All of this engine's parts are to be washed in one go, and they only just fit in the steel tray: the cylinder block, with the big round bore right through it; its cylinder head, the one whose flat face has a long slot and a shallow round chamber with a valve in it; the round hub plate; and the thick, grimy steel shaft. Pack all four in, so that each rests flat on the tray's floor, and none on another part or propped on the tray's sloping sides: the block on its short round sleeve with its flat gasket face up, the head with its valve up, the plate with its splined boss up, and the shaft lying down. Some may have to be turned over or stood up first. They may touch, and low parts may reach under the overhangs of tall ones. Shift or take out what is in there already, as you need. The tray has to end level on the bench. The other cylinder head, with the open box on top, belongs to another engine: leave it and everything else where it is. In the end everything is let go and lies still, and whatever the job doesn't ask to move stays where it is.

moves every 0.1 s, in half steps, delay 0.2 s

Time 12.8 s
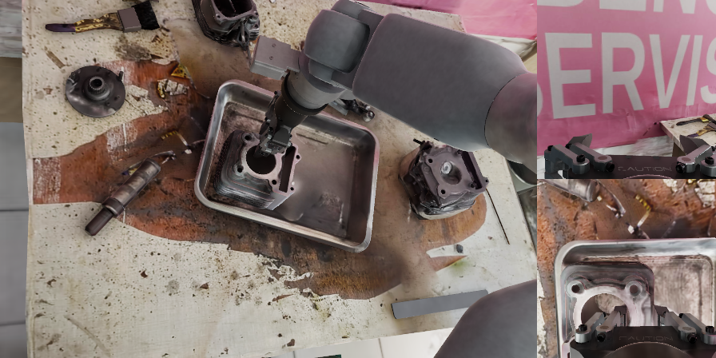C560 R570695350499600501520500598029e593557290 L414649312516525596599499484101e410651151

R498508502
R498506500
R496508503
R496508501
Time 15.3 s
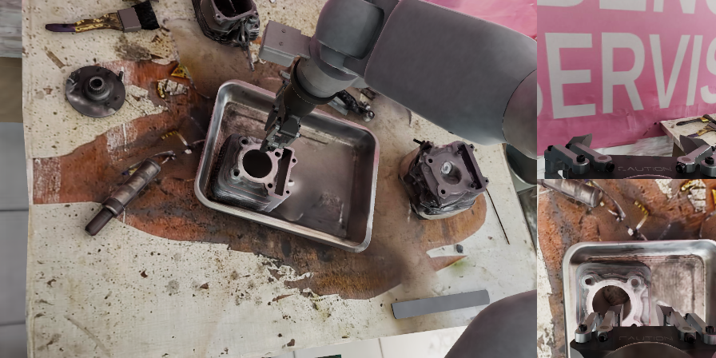C560 R570686350499600501521499598040e591551286 L414649312516525596599499484101e410651151

hold
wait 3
R487502512e493506509
R447508542503494504500e476522530
R389516576507488509500e455544553
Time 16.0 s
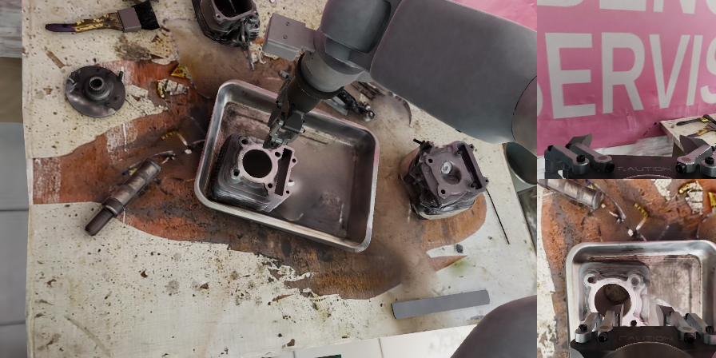C560 R570684350500600501521499598040e590551286 L414649312516525596599499484101e410651151

R335526593508486515500e439566569
R298536588505488520500e431586574
R285542568502492526500e431598568
R298542546500494528500e437596553
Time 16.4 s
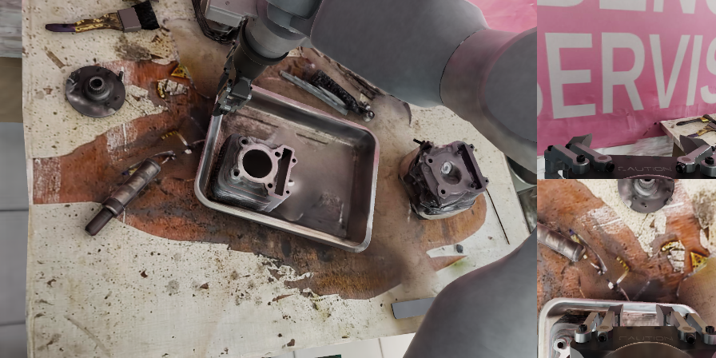C560 R544688365492600504513497599040e581560296 L414649312516525596599499484101e410651151

R338534526497498525500e449582537
R399520514498500516500e469554522
R461506509499502506500e489524508
R493500507
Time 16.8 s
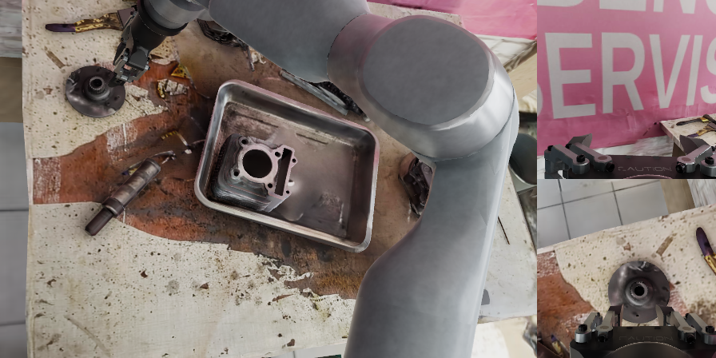C560 R507696372475597503509499600040e569577306 L414649312516525596599499484101e410651151

R499498504
hold
hold
R498516500
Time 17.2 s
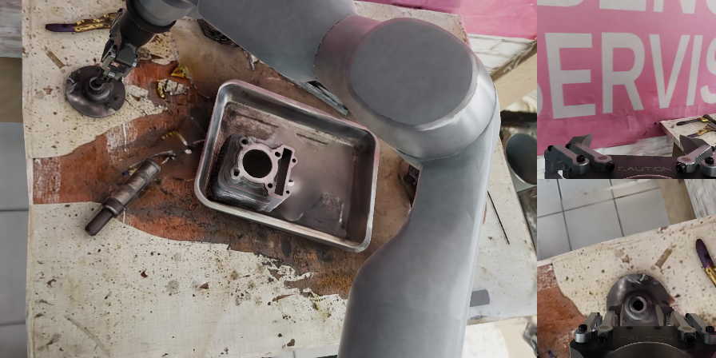C560 R504696373474596503510500600040e568580307 L414649312516525596599499484101e410651151

R498530498
R497526496
R498520500500502500500
R499518504
R498520498
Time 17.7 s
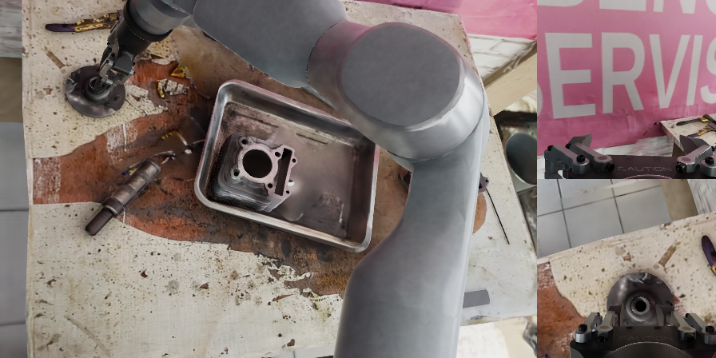C560 R504701372474596503510500599040e568582308 L414649312516525596599499484101e410651151

R496512501
R496508501
R496508501
R496510501
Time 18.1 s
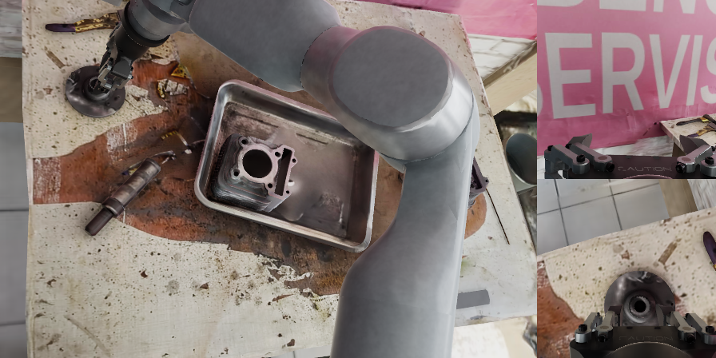C560 R504704372474597503511500599040e567584308 L414649312516525596599499484101e410651151

R496510501
R496508503
R496508503
R496504501
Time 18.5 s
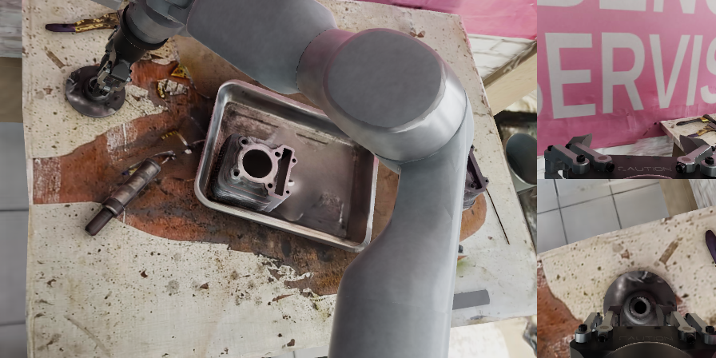C560 R504706372474597503511500599040e567586308 L414649312516525596599499484101e410651151

R496502501500500502460
R496500501500500502460
R498500500500500500472
R502502498500500500476
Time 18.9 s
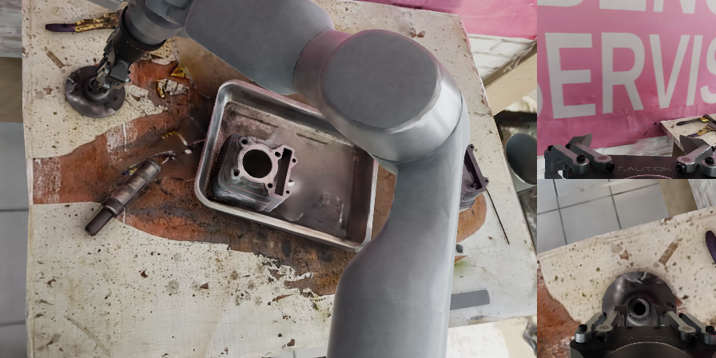C560 R503707373474596503511500599026e566586308 L414649312516525596599499484101e410651151

R502502498500500500476
R500502498500500500476
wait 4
R508476497
R514448496
R529430502502496502490
R541428504502494502490
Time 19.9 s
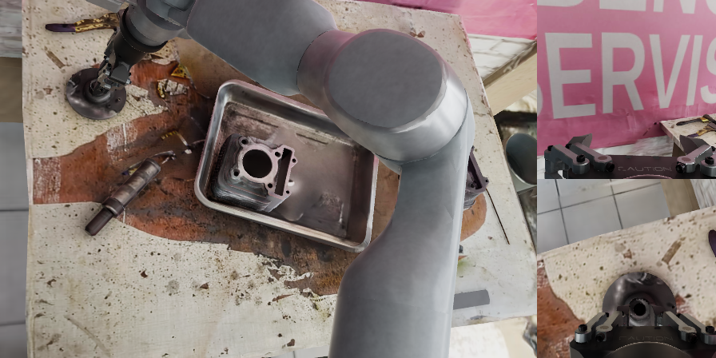C560 R504705371474597502511501599024e568584308 L414649312516525596599499484101e410651151

R556448498500494500490
R558460498502492502490
R562468496502490502490
R564470495502490500490
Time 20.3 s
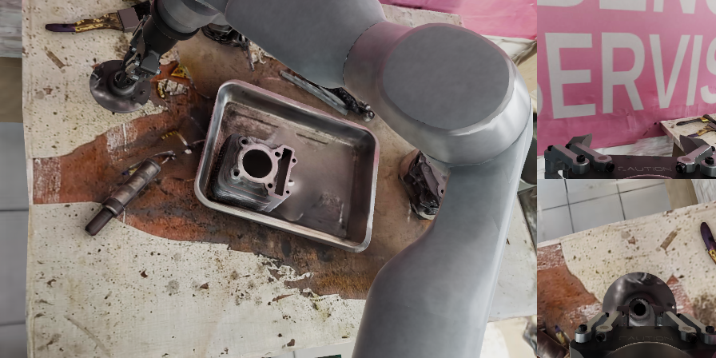C560 R514694370474596501506501600024e575576305 L414649312516525596599499484101e410651151

R562470496502492500490
R562468496502492502490
R564470495500492502490
R564470497500492500490
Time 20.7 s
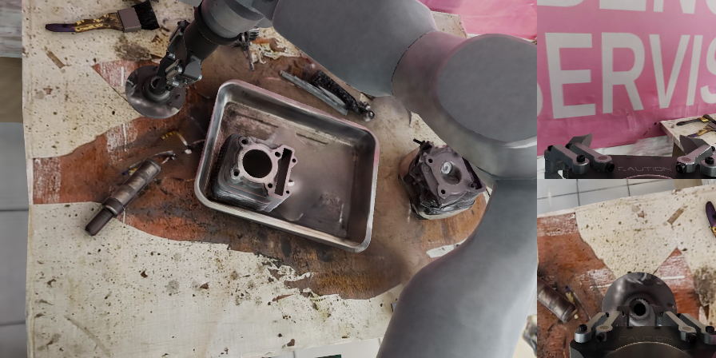C560 R528690368474596500499500600024e583572301 L414649312516525596599499484101e410651151

R564470499502492500490
R564470497502492502490
R564470495502490502490
R564470497502490502490
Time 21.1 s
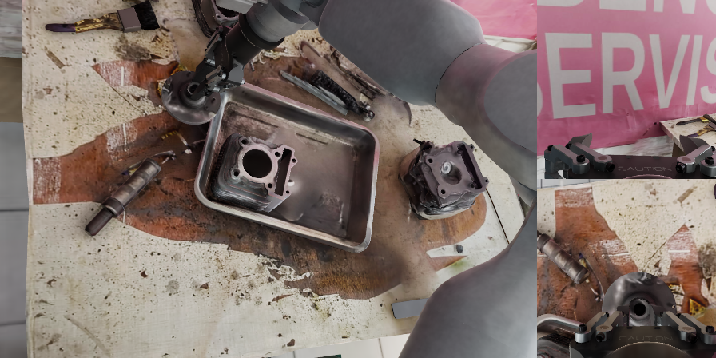C560 R541686366474596497492501600024e591569297 L414649312516525596599499484101e410651151

R562470498502492502490
R564470499502492500490
R566470499502492500490
R567468501502492502490
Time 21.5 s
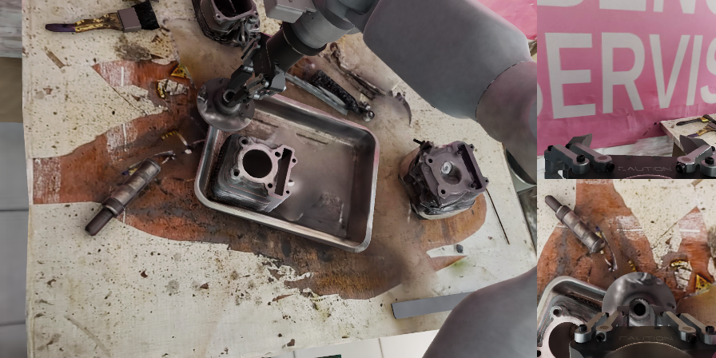C560 R555682363474596495485501599024e598568292 L414649312516525596599499484101e410651151

R567470501502494502490
R567470503504494499490
R567470501504492499490
R566468499502492500490
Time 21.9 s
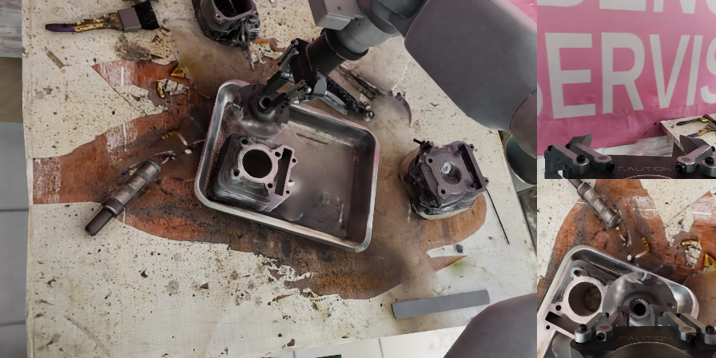C560 R569678361474596493478501598024e604567288 L414649312516525596599499484101e410651151

R566470499502492500490
R567472503504492501490
R569482501504492501490
R571492500502494500490e505496493
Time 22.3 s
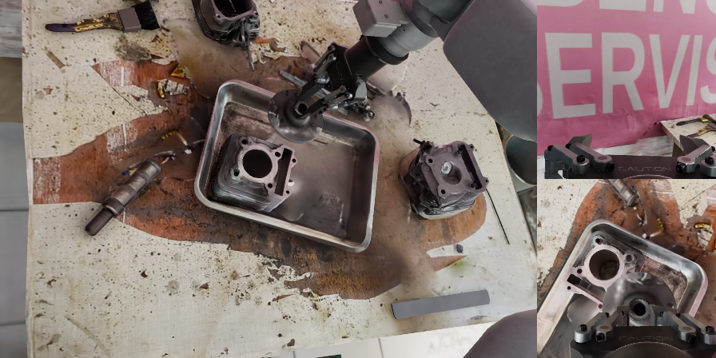C560 R582674359474596491471501596024e609567284 L414649312516525596599499484101e410651151

R559516500502494500490e499504504
R549536503
R526554500
R514560502500500500490
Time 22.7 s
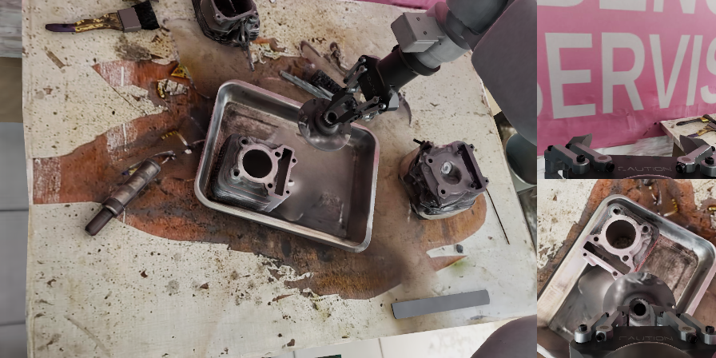C560 R594676358475596491466500594024e611568283 L414649312516525596599499484101e410651151

R505534503
R503526508
R500528512
R499532506
